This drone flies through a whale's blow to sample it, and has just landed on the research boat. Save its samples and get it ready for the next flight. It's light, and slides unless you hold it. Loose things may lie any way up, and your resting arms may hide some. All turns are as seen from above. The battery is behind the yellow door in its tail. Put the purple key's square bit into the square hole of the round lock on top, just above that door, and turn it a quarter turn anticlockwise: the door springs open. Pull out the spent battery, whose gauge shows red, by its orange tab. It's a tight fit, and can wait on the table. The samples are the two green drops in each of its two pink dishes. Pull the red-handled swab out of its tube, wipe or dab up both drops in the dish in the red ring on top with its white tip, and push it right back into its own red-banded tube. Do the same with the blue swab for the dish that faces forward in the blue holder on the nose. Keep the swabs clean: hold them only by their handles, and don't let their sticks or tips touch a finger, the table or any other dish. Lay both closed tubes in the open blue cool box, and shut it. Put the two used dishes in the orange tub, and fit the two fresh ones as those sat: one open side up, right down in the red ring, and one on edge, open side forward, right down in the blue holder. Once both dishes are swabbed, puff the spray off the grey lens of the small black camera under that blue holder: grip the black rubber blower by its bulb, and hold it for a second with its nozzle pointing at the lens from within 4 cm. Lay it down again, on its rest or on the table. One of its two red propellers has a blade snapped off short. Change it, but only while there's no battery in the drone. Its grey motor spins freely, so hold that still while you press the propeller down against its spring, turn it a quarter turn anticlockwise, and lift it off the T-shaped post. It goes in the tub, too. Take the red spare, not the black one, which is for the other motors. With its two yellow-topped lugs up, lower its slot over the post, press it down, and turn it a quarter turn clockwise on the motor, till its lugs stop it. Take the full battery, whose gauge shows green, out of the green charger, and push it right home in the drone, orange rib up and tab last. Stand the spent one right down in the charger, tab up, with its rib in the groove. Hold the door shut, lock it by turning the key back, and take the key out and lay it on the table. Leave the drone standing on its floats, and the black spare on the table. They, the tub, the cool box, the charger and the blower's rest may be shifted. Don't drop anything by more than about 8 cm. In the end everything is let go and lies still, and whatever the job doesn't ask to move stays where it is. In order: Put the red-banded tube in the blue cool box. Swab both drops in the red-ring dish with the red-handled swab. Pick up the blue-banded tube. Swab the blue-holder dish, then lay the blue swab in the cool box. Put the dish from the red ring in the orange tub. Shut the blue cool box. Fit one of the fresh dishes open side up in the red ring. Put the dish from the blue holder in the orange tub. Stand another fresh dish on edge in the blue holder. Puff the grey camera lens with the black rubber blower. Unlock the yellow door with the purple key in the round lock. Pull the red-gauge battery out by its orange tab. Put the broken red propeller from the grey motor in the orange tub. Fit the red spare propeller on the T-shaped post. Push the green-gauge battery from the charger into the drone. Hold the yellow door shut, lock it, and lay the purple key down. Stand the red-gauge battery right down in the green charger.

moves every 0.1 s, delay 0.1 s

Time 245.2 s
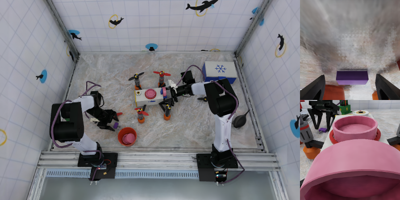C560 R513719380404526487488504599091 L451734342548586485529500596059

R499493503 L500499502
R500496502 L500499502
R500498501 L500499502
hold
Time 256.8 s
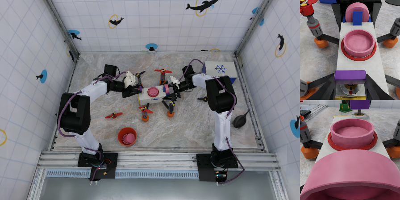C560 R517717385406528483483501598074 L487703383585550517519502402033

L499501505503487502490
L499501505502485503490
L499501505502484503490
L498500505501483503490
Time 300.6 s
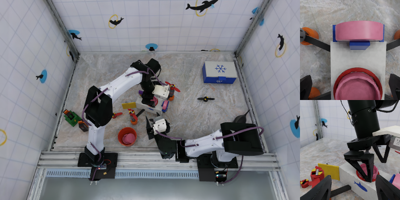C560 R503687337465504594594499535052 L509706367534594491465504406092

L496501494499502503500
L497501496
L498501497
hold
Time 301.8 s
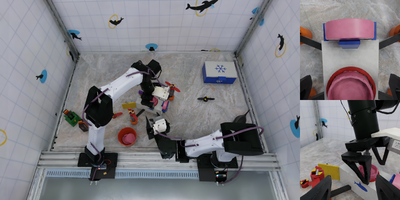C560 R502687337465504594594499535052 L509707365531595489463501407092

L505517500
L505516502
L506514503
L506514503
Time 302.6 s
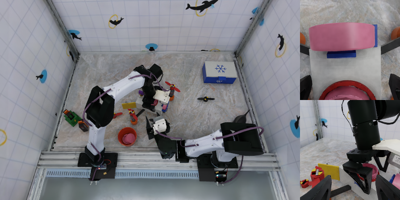C560 R502687337465504594594499535052 L510712363530595489461502408092

L503508503
L502508503
L502507502
L502508502
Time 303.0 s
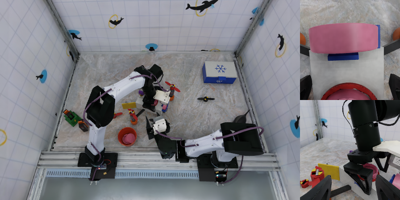C560 R502687337465504594594499535052 L510713364531595489461503408092

L501507502
L501505501
L501502501
hold
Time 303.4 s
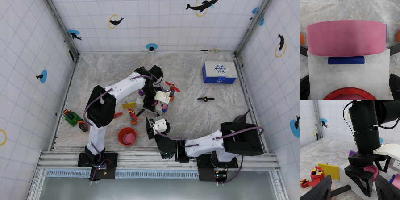C560 R502687337465504594594499535052 L511715364531595490463502407092

hold
hold
hold
L500499499500500501460
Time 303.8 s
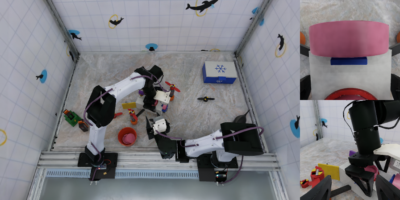C560 R502687337465504594594499535052 L511715364531594490463502407092

L500499500500500501460
L499499500500500501460
L500499500500500501460
L500499500500500501460
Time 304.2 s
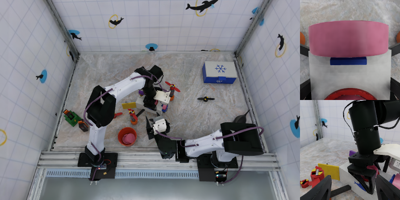C560 R502687337465504594594499535052 L511715364531594490463502407074

hold
hold
hold
hold
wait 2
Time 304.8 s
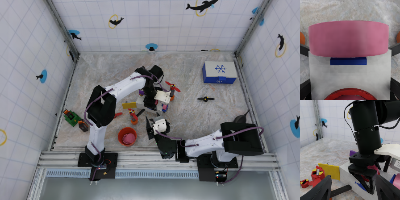C560 R502687337465504594594499535052 L511715365531595490463502407074

hold
L499499504500496500490
L499500509500492500490
L500500514500489500490
L500500518500486500490
L499500521500484500490
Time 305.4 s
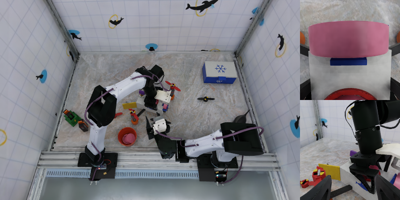C560 R502687337465504594594499535052 L512715365531595491466502406074

L499500522500483500490
L498499523500482500490
L496499524500481499490
L495499525500480499490
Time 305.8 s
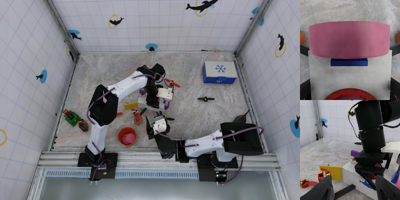C560 R502687337465504594594499535052 L513715369531595494476502403074

L494499527501480499490
L494499529501479499490
L494499529501479498490
L493499529501480498490
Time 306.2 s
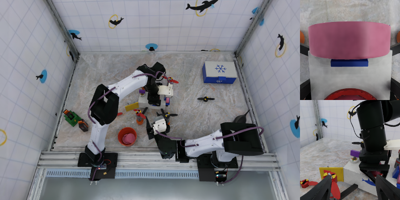C560 R502687337465504594594499535052 L514715373531595499491501400074

L493499528501482498490
L494499527501484498490
L494499525501485498490
L494499525501485498490
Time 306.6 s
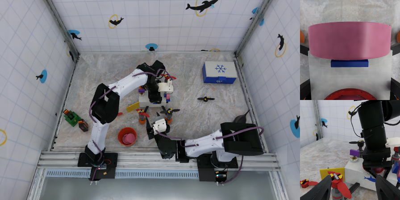C560 R502687337465504594594499535052 L514715377530595502502501400074

L494499524501485498490
L494499522502487498490
L493499519502490498490
L493500517502492497490
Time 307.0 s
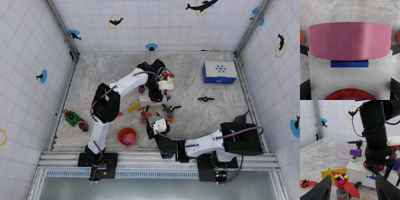C560 R502687337465504594594499535052 L514715379530595504510501400074

L493499516502493497490
L493500516501493498490
L493500515501493498490
L494500513501495498490
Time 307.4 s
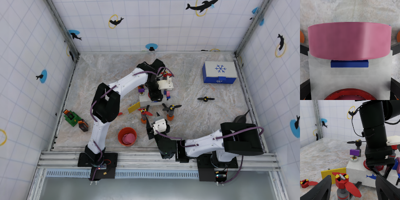C560 R502687337465504594594499535052 L514715380530595505512501401074

L496500510501497498490
L500500505
L502500501
L504500500
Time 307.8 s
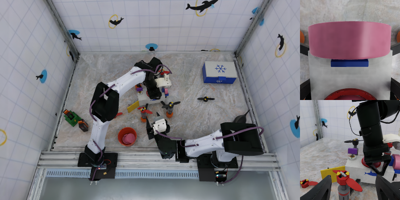C560 R502687337465504594594499535052 L511715383530595507518501402074

L504500500
L503500500
L503500500
L503500500
L503500500
L503500500
L503500500
L503500500
R498515499500502500500 L502500500501501499519
R495530497499503499500 L501500500500501500519
R494536496499504500500 L500499500500500500517
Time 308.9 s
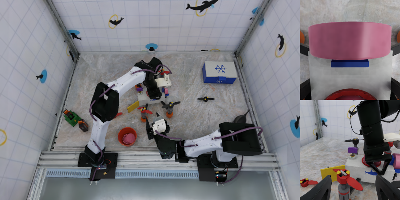C560 R501692337465505594593495535052 L512715384531595508517503402091

R496534496499505503500 L498498497
R497531499499506507500 L496499495498500502500
R499520500499506508500 L496499494497500503500
R496519504499506509500 L491486492497500503500
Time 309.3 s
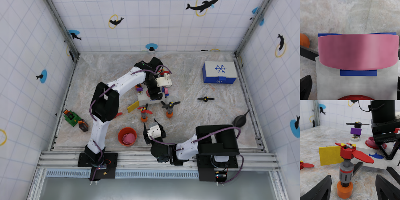C560 R499707336468509594594490533052 L513715385532594510517504402091

R494521507499506510500 L486472491497500503500
R496517506500505509500 L487471493498500502500
R497520510500505507500 L485461493
R497519516500506508500 L483453490
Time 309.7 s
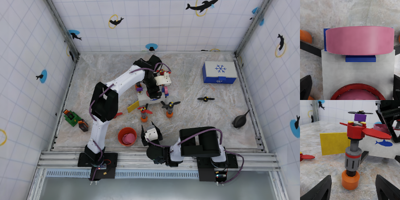C560 R496715336469509595594492532052 L510712385530595508518503402091

R497513515500506508500 L487456490
R501505510500504506500 L484456479501507504500
R503495504500503507500 L480458468501514508500
R502493502500502506500 L477456457502519511482
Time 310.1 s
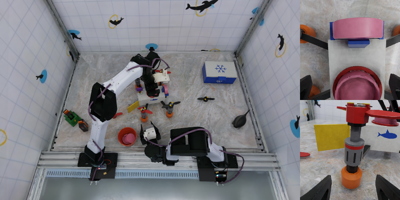C560 R495720340472508596596494529052 L507705383528596505514501401092

R503494502500502505500 L475455453504522512482
R503495502500502505500 L480462458504518510491
R503495502500502504500 L479468455503519511484
R503496502500502503500 L474475453501519514484
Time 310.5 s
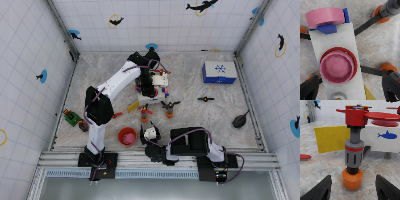C560 R495719340472508596596496529052 L504697375524597505497506400071

R503497502 L475482458500516513492
R502498502 L475484459500516513485
R502498501 L475486462501515512485
L475487462501514512492
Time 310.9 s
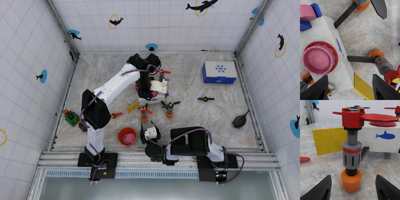C560 R495719340473507596596498527052 L500694366515599502481505402049

L478487466501512510500
L480488471501511509500
L481491475501510509500
L482492477501509509500
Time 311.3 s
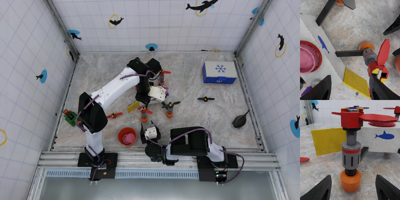C560 R495719340473507596596498527052 L497694359509600501469504405045

L482492478501509509500
L482491479501508508500
L482490479501508508500
L482490479501508507500
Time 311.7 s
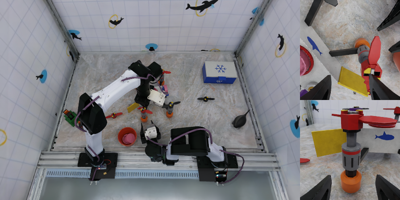C560 R495718340473507596596499527052 L496696356504600501463502407045

L484489481501506506500
L485488484501504505500
L487487487502503505500
L487487487501503505500
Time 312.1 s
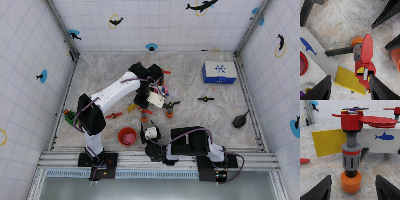C560 R495718340473507596596499527052 L495696355503600501460502408045

L487487487501503504500
L488489488500502504500
L491493492500501503500
L494499495499500503500
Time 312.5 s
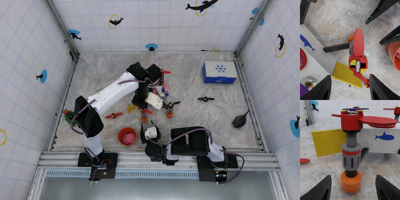C560 R495718340473507596596499527052 L493693353501600503458503409045

L498502498
hold
hold
L501502501
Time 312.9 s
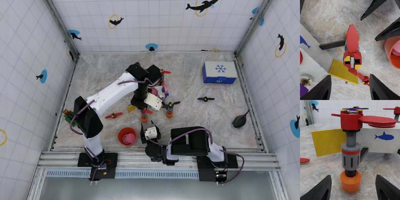C560 R495718340473507596596499527052 L492693352499600502457502410045

L501502501
L502502501
L501502501
L501502501
L501502501
L501502501
L501501501
L504510501501500499500
L506517501502499498500
L508516501503499498500
L509511505504499496500
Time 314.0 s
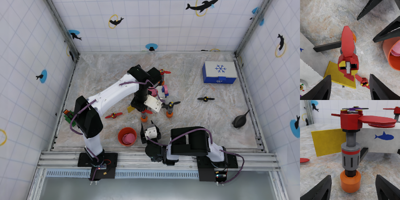C560 R495718340473507596596499527052 L491697350496600500457498410045

L509506508505498495500
L505507507504498496500
L505505506504498496500
L504503505503498496500
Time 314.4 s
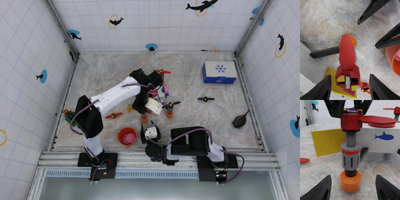C560 R495718340473507596596499527052 L492702350496600500457498410045

L503501504503498497500
L501501503502498497500
L501501503502498498500
L502499503502498497500
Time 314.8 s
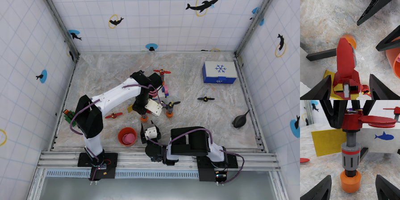C560 R495718340473507596596499527052 L491704350496600499457498410045

L503496505503498497500
L503495505503498497500
L503495504503498497500
L503495505503498497500
L502495504503498497500
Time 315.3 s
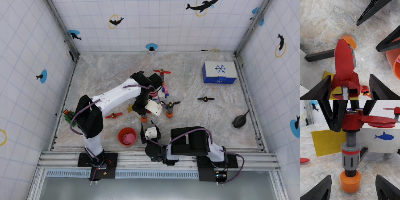C560 R495718340473507596596499527052 L491705350496600500457498410045

L501495503502499497500
L501496502
L500497500
hold
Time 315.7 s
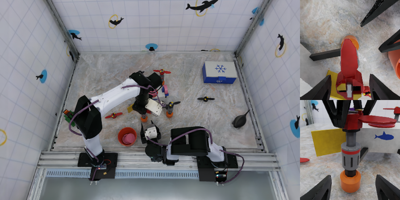C560 R495718340473507596596499527052 L492704350498600502457501410045

hold
hold
L500500500500500500460
L500500500500500500460
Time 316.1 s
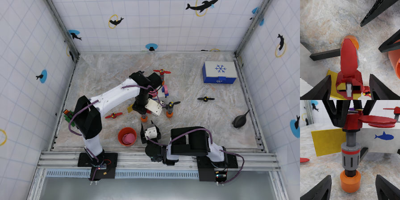C560 R495718340473507596596499527052 L492704351498600502457501410028

L500500500500500500473
L500500500500500500473
L500500500500500500473
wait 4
R494500509 L500500500500496500490
R490500516500499500500 L500500500500493500490
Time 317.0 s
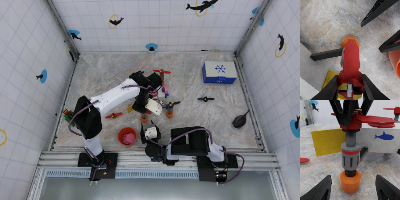C560 R495718340474507596596499527052 L492704351498600502458501409028

R486499520500498500500 L500500500500491500490
R484499515500497500500 L500500500500492500490
R484501511500496499500 L500500500500492500490
R486503510500496499500 L500500500500492500490
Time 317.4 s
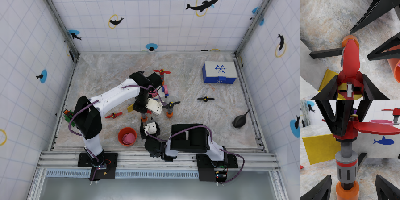C560 R495717346475507597597500525052 L492704351498600502464501407028

R487504511500497499500 L500500500500492500490
R488504511 L500500500500492500490
R488505509 L500500500500493500490
R490506509500498498500 L500500500499495500490
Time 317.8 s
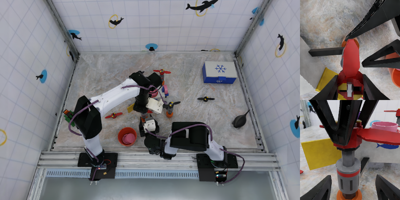C560 R494716349474507596597501526052 L492704351498600502471502404028

R492507509501499498500 L500500500499497500490
R493507508
R492508506
R492506503
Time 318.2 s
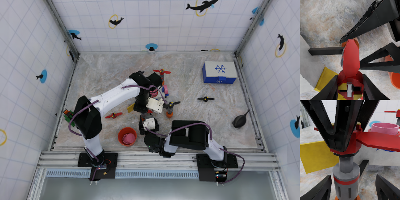C560 R494716351475507597597499525052 L492704351498600502473502404028

R491505502
R491505502
R492505502
R494504502
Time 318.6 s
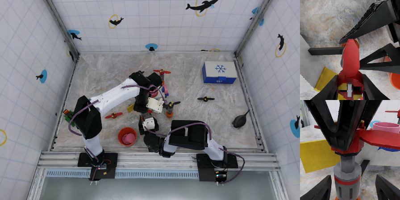C560 R493717352475507597597498525052 L492704351499600502474501404028

R496501501
R498499501
R498499500
hold
